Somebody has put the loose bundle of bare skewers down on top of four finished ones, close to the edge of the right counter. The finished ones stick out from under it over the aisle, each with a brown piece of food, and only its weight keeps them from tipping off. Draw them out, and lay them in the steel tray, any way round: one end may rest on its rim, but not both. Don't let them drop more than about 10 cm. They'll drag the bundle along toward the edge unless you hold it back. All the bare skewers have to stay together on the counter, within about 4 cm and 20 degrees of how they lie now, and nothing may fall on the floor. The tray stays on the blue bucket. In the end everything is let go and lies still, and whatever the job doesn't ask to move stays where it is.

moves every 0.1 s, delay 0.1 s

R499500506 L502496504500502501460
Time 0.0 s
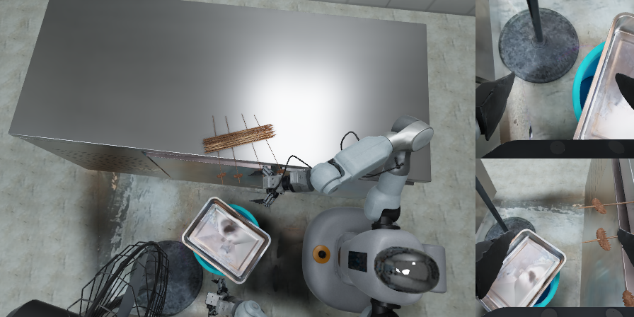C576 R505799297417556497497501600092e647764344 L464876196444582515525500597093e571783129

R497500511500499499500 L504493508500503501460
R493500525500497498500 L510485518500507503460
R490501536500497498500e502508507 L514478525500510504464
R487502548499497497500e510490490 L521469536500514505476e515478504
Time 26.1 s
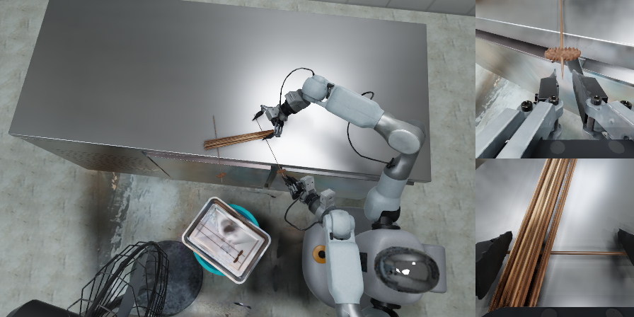C576 R515819362431564468458501591093e643758337 L543819314448557564586534539012e580754177

R500501503 L497501501500499500486
L498500500500500501491
hold
hold
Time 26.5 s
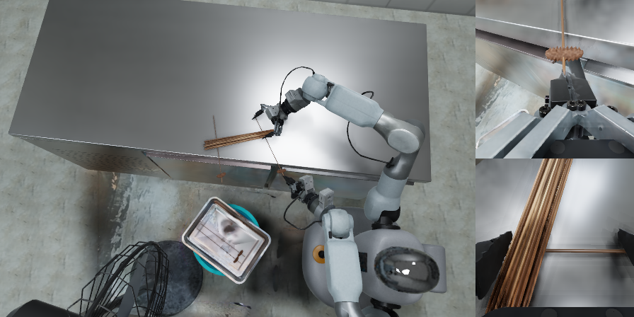C576 R515819362431564468458500591093e643758337 L542819314448557564585534539001e580754178

hold
hold
hold
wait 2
L502499497
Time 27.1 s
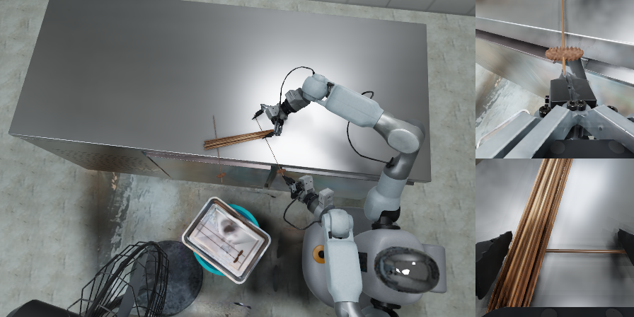C576 R515819362431564468458500591093e643758337 L542819314448557564585534539001e580754177

L503499493499500499500
L509499481
L514499471498500499500
L521500459
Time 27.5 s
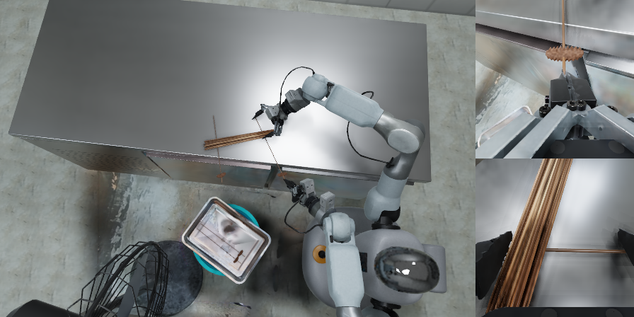C576 R515819362430564467458500591093e643758337 L545818307448558563585534539001e581754171

L525501452
Re500501501 L518503469e505502470
Re500501501 L509503490e492507491
Re500501501 L503502500e485511500
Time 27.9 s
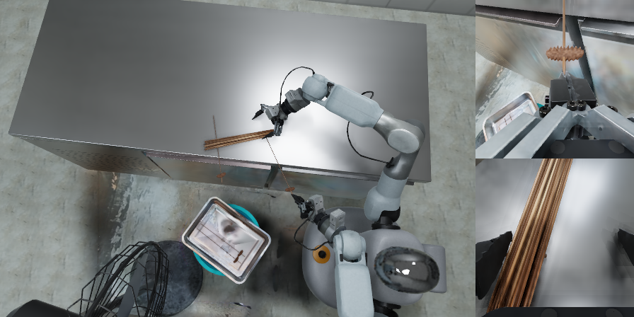C576 R515819362430564467458500591093e643758337 L551818295448558562585534539000e584754158

L512501478
Re500501501 L512501478e497508478
Re500500501 L507502489e491510490
Re500500500 L503503500e484512501
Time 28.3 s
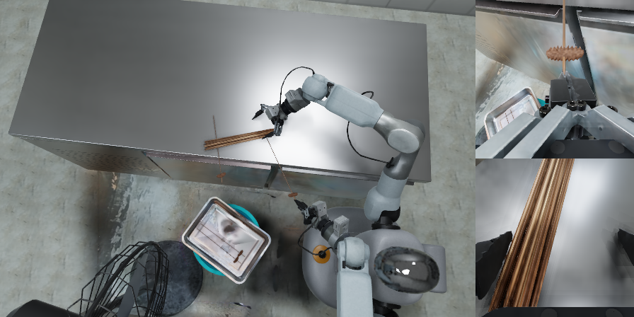C576 R515819362430564467458500591093e643758337 L553818290448558562585534539000e580758154

Re500500500 Le484513501
Re500500500 Le484513501
Re500500500 Le485513501
Re500500500 Le483515502
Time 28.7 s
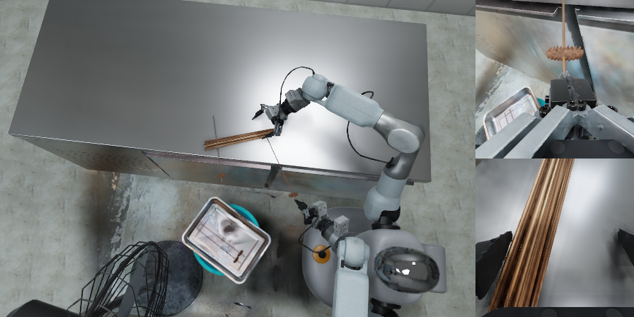C576 R515819362430564467458500591093e643758337 L554819290448558562586534539000e575762155

Re500500500 Le482517502
Re500500500 Le481518503
Re500500500 Le481518503
Re500500500 Le482519504
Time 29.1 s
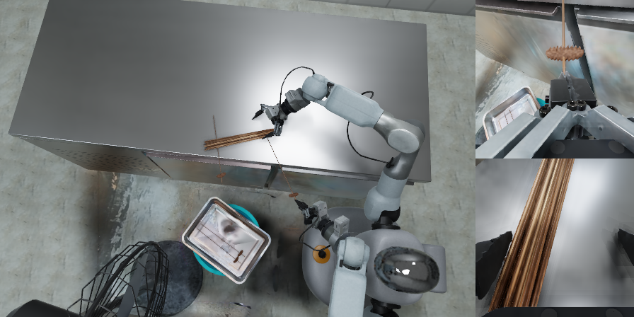C576 R515819362430564467458500591093e643758337 L554819290448559562586534539000e570766155

hold
hold
hold
hold
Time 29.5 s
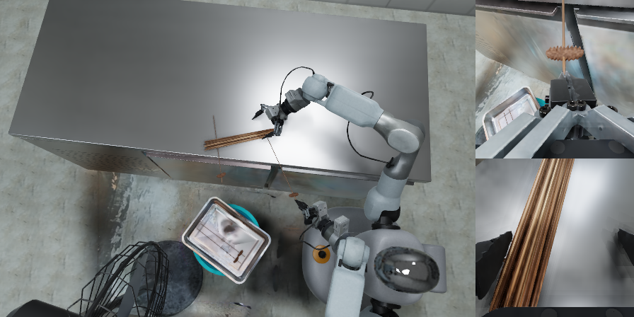C576 R515819362430564467458500591093e643758337 L554819290448559562586534539000e567769156

hold
hold
hold
hold
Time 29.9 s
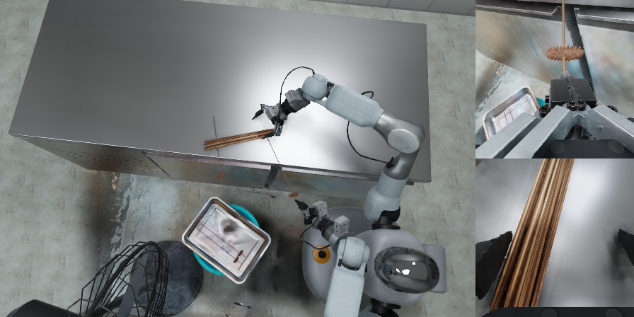C576 R515819362430564467458500591093e643758337 L554819290448559562586534539000e566770155

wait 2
L498499496
L498499492500500499500
L495500479501499497500e516494473
L492500469502498496500e522494461
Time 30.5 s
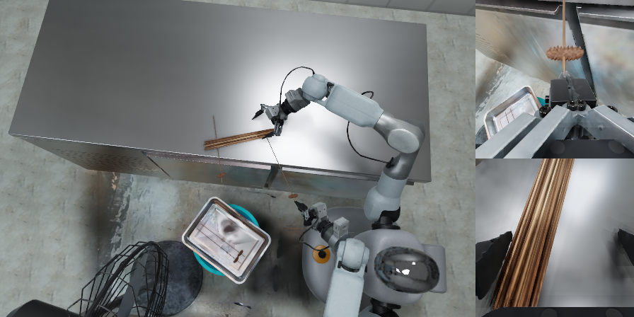C576 R515819362430564467458500591093e643758337 L553819286450559563586532539000e568771150

L485500456502495497500
L484502450502493496500
L482511452501490496500e525504459
L480518457501488497500e526498470
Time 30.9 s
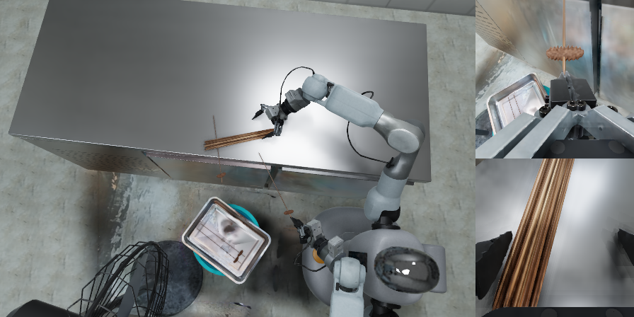C576 R515819362430564467458500591093e643758337 L546819268446560560583527548000e575772135

L479530468500486499500
L478538477500485499500
L487534487499489499500
L491524491499493499500e498494509
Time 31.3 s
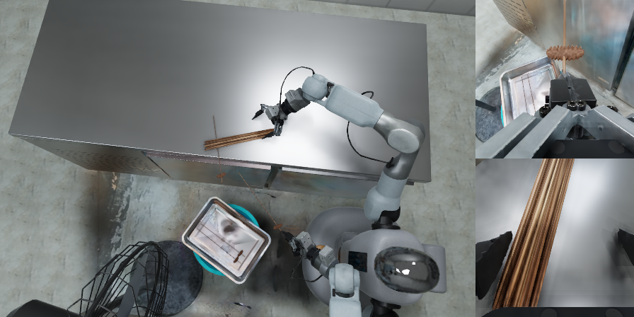C576 R515819362430564467458500591093e643758337 L538831258436560549573526563000e579771132

L496511496500497499500e502495504
L499504498
hold
hold
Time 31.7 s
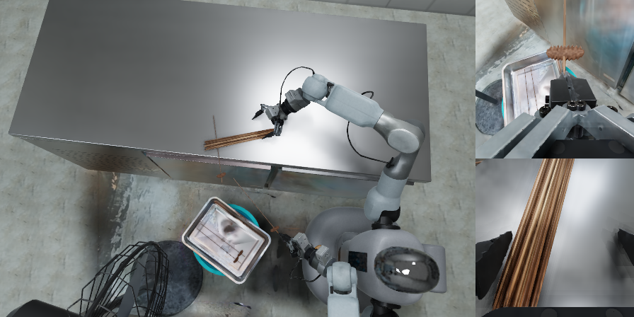C576 R515819362430564467458500591093e643758337 L537834257436560547571525565000e578770134

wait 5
L497505500500499499500e498500502
L489519501501497496500e494502505
L479539501503495491500e488505509
L469557498504492488500e483508512
L463572493504491488500e479511516
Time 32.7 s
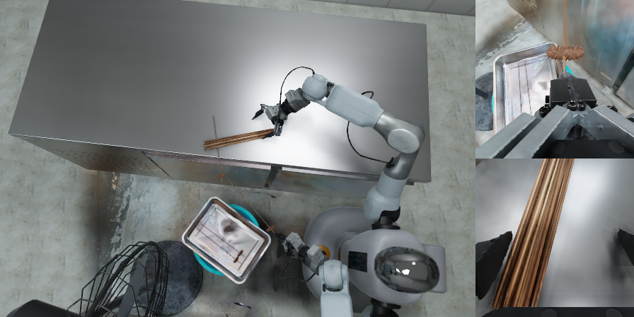C576 R515819362430564467458500591093e643758337 L529851258440566546569513571000e573772138

L462583487504490488500e477513519
L463590479503490489500e476516520
L466590472501491492500e476518521
L471587466500493494500e477518520
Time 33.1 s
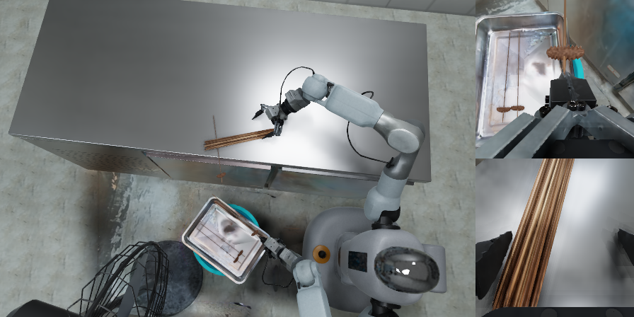C576 R515819362430564467458500591093e643758337 L517881252443571543561501579000e566777144

L478578464499495496500e480518519
L484566465498497498500e483516516
L491549472e488513512
L495529482e493508507
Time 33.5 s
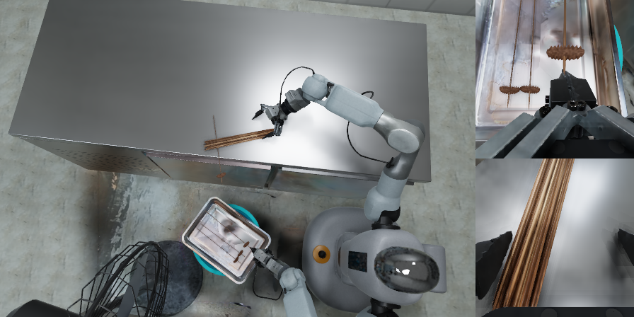C576 R515819362430564467458500591093e643758337 L511908239444573540558499582000e559783150

L497511492e497503503
L498502499
hold
hold
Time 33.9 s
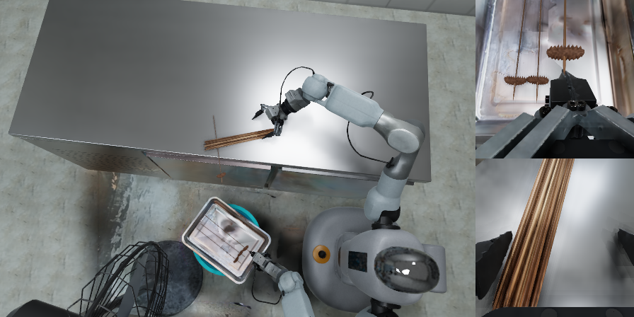C576 R515819362430564467458500591093e643758337 L510911237444573539558500582000e557785152

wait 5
L500508500
L500517500499500499500
L500532499498500497500
L499540499498500497500
L499539499498500497500
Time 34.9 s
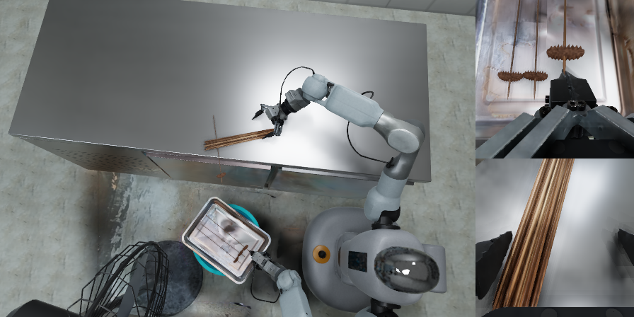C576 R515819362430564467458500591093e643758337 L510922237446575538558500581000e554790155

L499532499
L498520500
L500515499
L500507500500500500530e498511494
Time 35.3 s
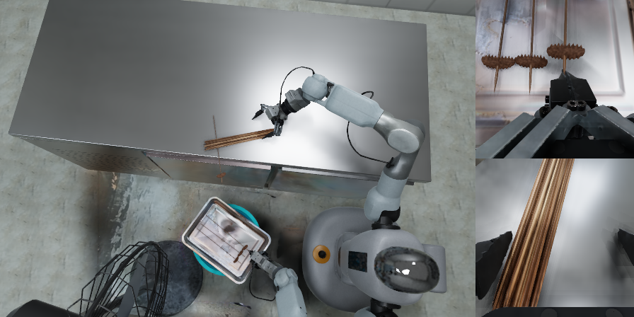C576 R515819362430564467458500591093e643758337 L510931237447576538558500581000e550798158

L501503499500500500530e499509491
L500500499500499500525
L500499500500499499509
hold
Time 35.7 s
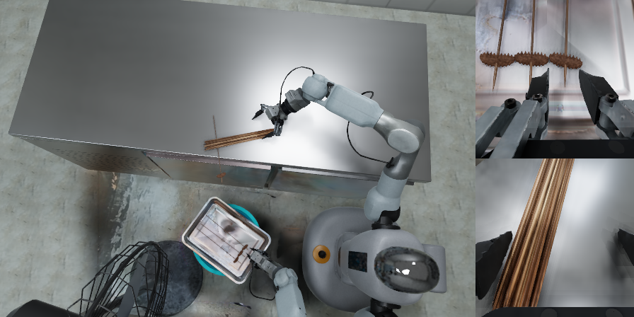C576 R515819362430564467458500591093e643758337 L510932237447577537558500582029e550800157

hold
hold
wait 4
L497496507501502501500e500499501
L487482525503507504500e501495503
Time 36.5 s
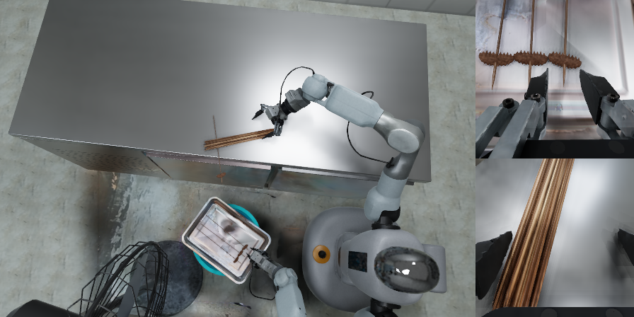C576 R515819362430564467458500591093e643758337 L510931238448577538558499581029e550799157

L474461548505514507500e503489504
L463439567506519510500e504484505
L458420577507523513500e506480506
L460403580506525514500e507477508
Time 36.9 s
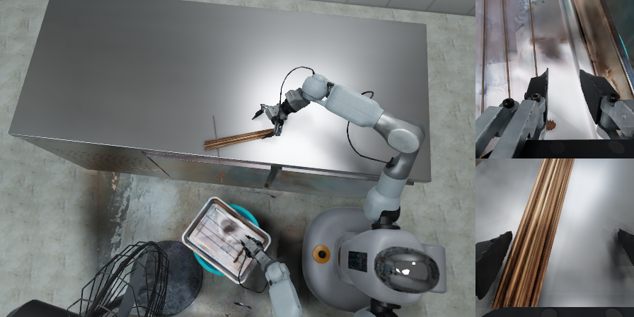C576 R515819362430564467458500591093e643758337 L499910262453567557578501563029e551794158

L463391574503525515500e509475508
L468382565501523516500e511474508
L474379552499520515500e512474508
L481379539497517514500e513474508
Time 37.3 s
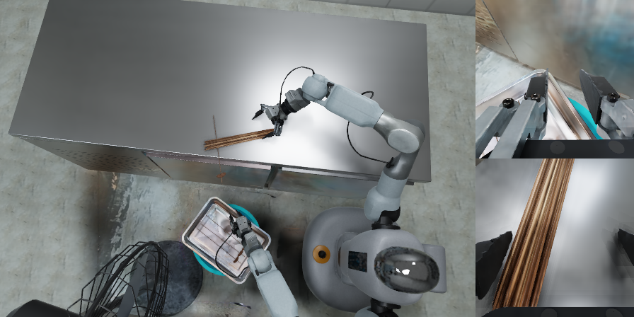C576 R515819362430564467458500591093e643758337 L489867288464559572593517533029e555784161

L486383527496513512500e513475508
L492392516496509510500e513478508
L496404508497505507500e512481507
L500421503498503505500e510484505
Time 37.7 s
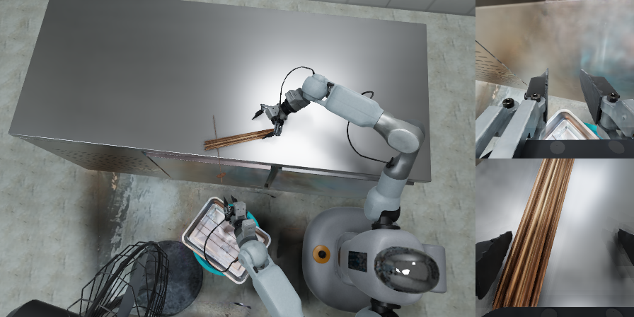C576 R515819362430564467458500591093e643758337 L486824295467560573594531517029e560776164

L502441501499502503500e508488504
L502466500e505493503
L500487500e502497501
hold
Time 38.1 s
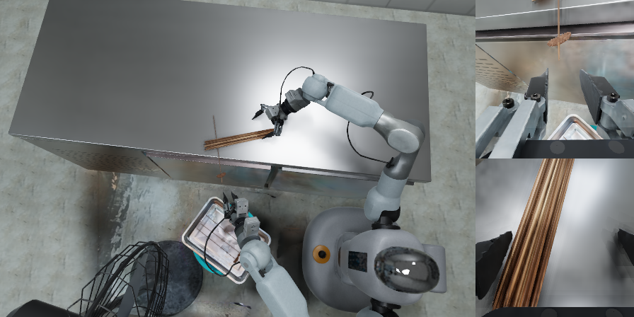C576 R515819362430564467458500591093e643758337 L487808295467559574593533515029e563772165

hold
hold
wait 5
R495498497 L498502503500500501485
R490495492500502500500 L497503505500500501485
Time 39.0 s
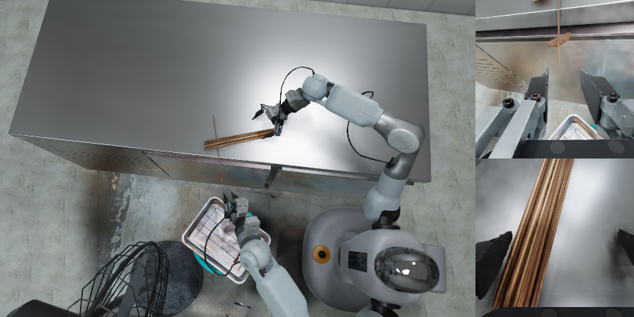C576 R515819362430564468458501591093e641758337 L487808296467559573593534515026e562772166

R471496488500506500500 L495507512500500500488
R455496485500509500500 L492509516e499498519
R441497481501510500500 L491512520e499499524
R434497481501511500500 L489511520
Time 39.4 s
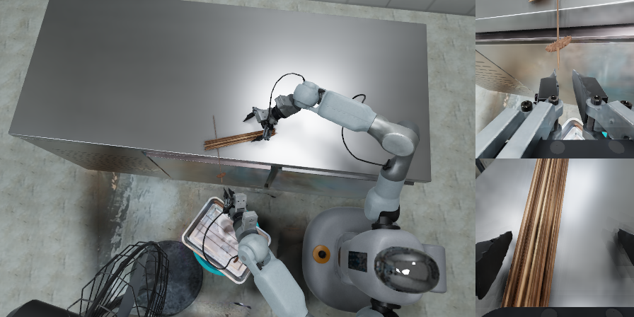C576 R499819358427564477471501596093e633756333 L485813302467560573593534514015e561773172

R439496482500510500500 L490510518
R447496485501509501500 L490511516
R466497492501505501500 L491509511
R481498495500502500500 L493508508
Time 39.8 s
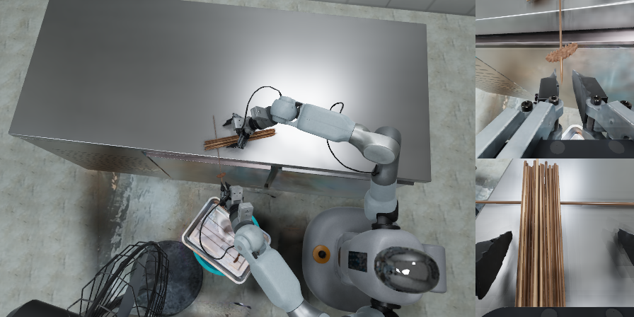C576 R478819352425564487483500599093e619756328 L482817308467560573593534514014e559775179

R492497501 L495505504
R496497499 L497503503
R498499498 L498501501500499501486
R499500498e496497493 L499500501500499501486
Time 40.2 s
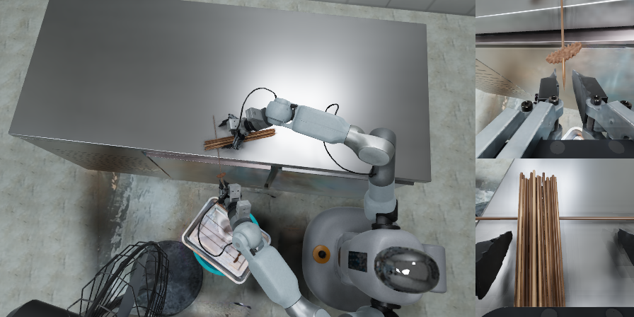C576 R477819353425565488485501599093e616756327 L480819309466559573593534515009e559776181

R499500498e496497493 L501500501500500500491
R500500498
R500500498
R500500498
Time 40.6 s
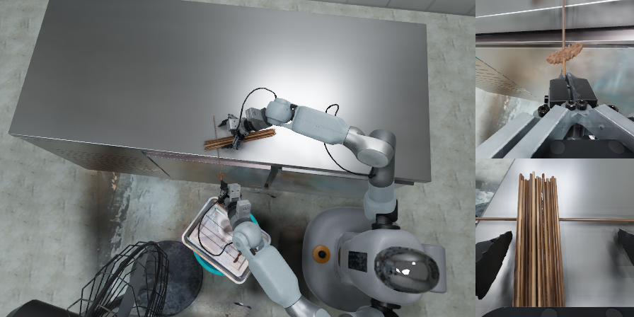C576 R476819353424564488485501599093e615755326 L480819310466559573593534515001e559776181

R500500498
R500500498
R500500498
R500500498
R500500498 L501500496
R500500498 L501500492
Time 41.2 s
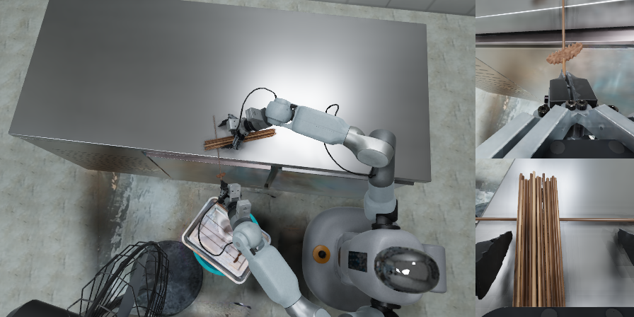C576 R476819353424564488485501599093e615755326 L480819310466559573593534515001e559776179

R500500498 L502499477499500500500
R500500498 L504499465498500500500
R500500498 L506499451
R500500498 L510502445
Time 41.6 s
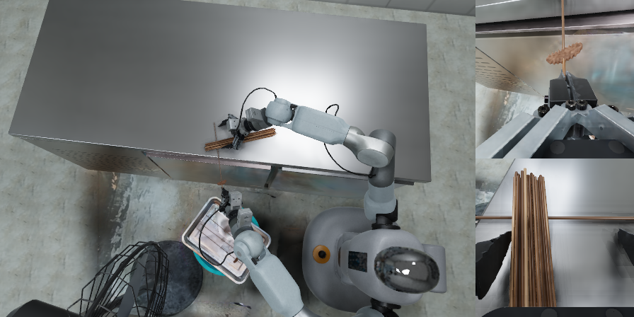C576 R476819353424564488485501599093e615755326 L482818297466561572593534515001e562773169

R500500498 L511502440
R500500498 L512503440e522490450
R500500498 L513503441e525491453
R500500498 L512504441499499499500
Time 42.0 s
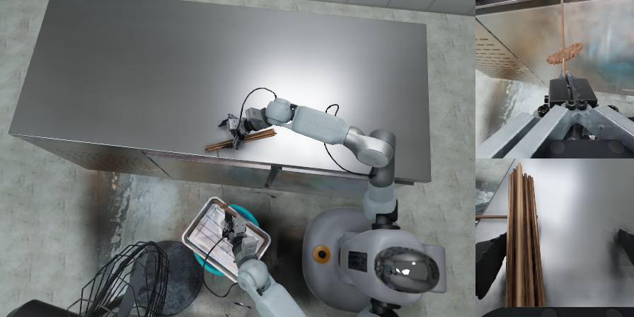C576 R476819353424564488485501599093e615755326 L486818273466560572593534515001e569771149

R500500498 L514513454500493498500
R500500498 L516522468500488497500
R500500498 L523535487500484495500
R500500498 L523538497501480494500e511490499
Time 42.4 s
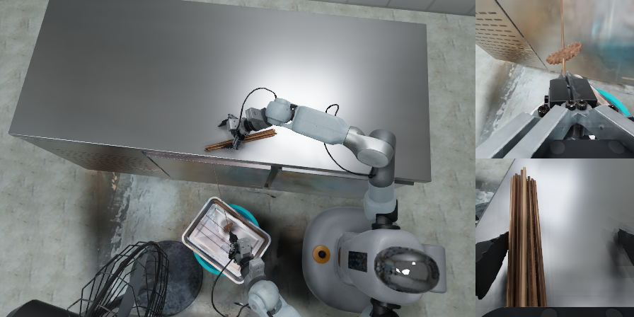C576 R476819353424564488485501599093e615755326 L489825258456561566590531532001e576770137

R500500498 L522532503501485495500e510484508
R500500498 L515522502499491498500
R500500498 L505511500500495499500
R500500498 L503504501
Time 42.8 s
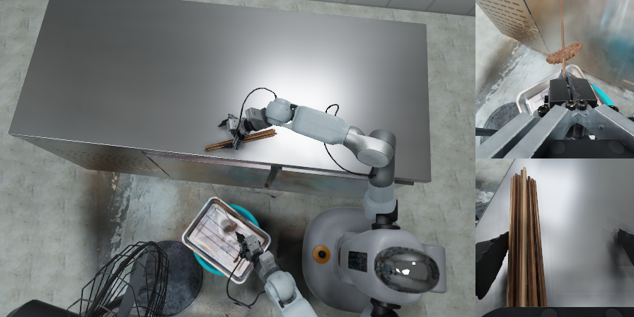C576 R476819353424564488485501599093e615755326 L495834259449563558585526547001e578767137

R500500498
R500500498
R500500498
R500500498
R500500498
R500500498
R500500498
R500500498 L500507501e498501501
R500500498 L500524505501499498500e491505505
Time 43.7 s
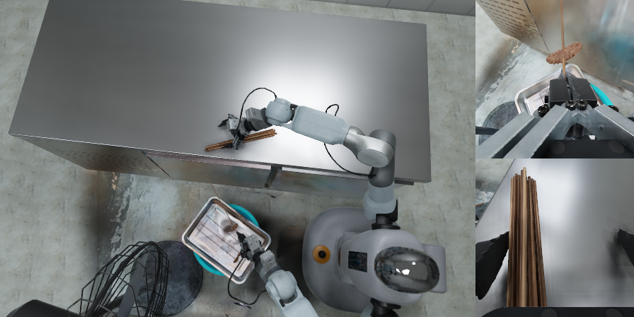C576 R476819353424564488485501599093e615755326 L495834259448562559584526547001e577768138

R500500498 L502551507503497496500e483510511
R500500498 L506575507504494493500e476515516
R500500498 L513592502504491491500e471520519
R500500498 L521600496503488490500e469525522
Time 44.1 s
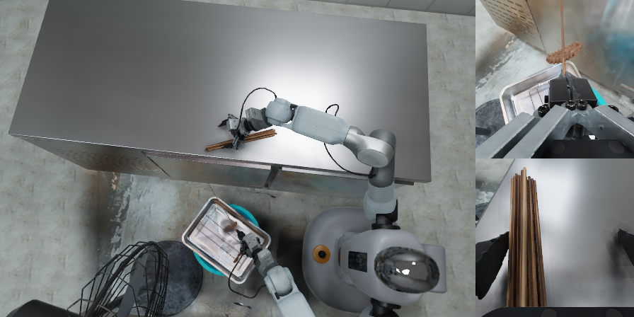C576 R476819353424564488485501599093e615755326 L495859262447561559581516556001e569774143

R500500498 L529604486502486488500e469528522
R500500498 L535601478501484488500e471530522
R500500498 L537592470499483488500e475530520
R500500498 L539578468498486489500e480527518
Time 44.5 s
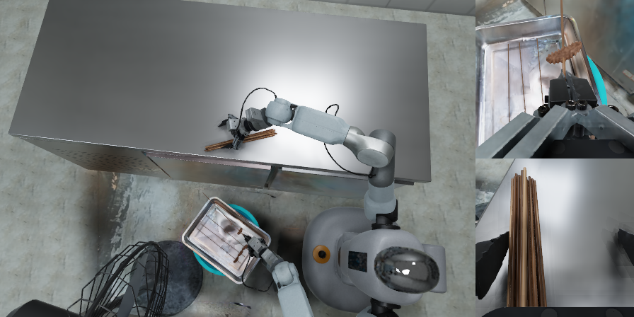C576 R476819353424564488485501599093e615755326 L508901252444569546565502576001e558785151

R500500498 L533558471498489492500e485521513
R500500498 L522536480498493495500e491514509
R500500498 L511515492498497498500e496506505
R500500498 L503503498
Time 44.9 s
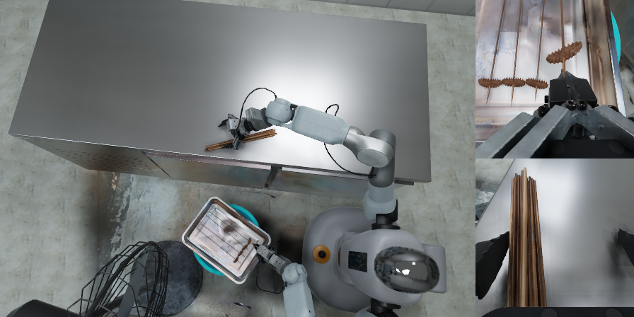C576 R476819353424564488485501599093e615755326 L515913245444573539557500582001e554791155

R500500498
R500500498
R500500498
R500500498
R500500498
R500500498
R500500498
R500500498 L500507501
R500500498 L500515500499500499500
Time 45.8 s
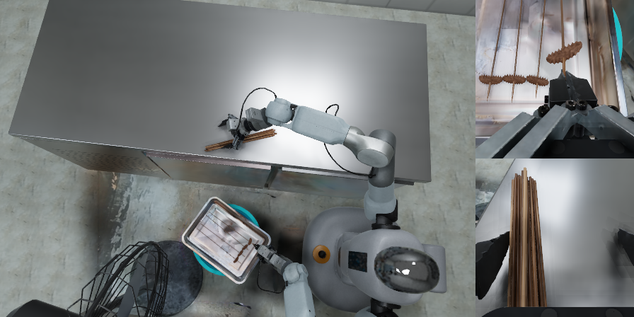C576 R476819353424564488485501599093e615755326 L516914246444573539558500582001e553792156

R500500498 L499528499498500497500
R500500498 L497536498498500497500
R500500498 L497535498498500498500
R500500498 L497529498
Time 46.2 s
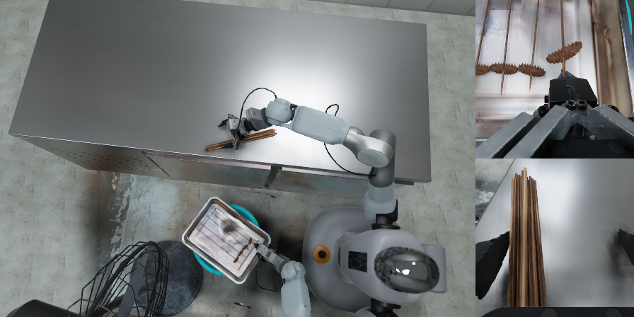C576 R476819353424564488485501599093e615755326 L516926245447576538558500582001e550799159

R500500498 L497519499e495521497
R500500498 L499514498e497518493
R500500498 L498506498500499499530
R500500498 L498503499499500499529
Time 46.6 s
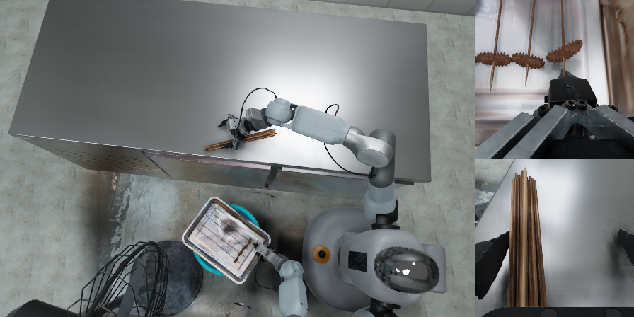C576 R476819353424564488485501599093e615755326 L516932245448577537558500582005e548805159

R500500498 L497500499500500500524
R500500498 L497499500500500500509e500503496
R500500498 L498499499
R500500498 L498500499
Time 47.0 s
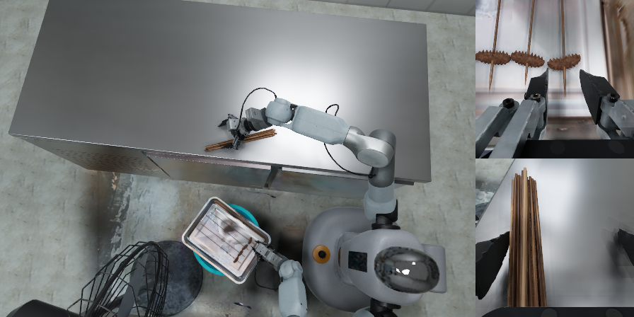C576 R476819353424564488485501599093e615755326 L516932245448577537558500581029e548805158

R500500498
R500500498
R500500498
R500500498
R500498496 L501492499
R501496495 L502484498
R506483494 L504470499
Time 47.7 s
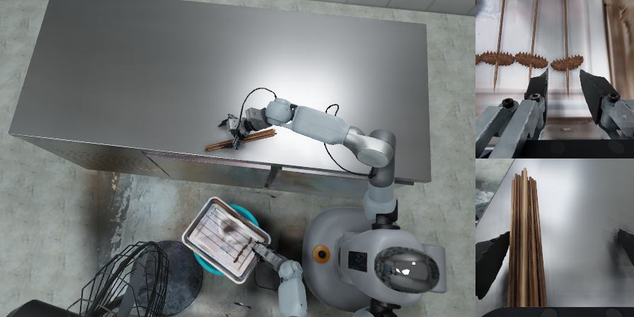C576 R476819353424564488485500599093e616755326 L516929245448577537558500582030e549803156

R510471494 L507461498
R513456498 L507455499
R514447502 L508456498
R512453503501500503500e509488483 L507466499
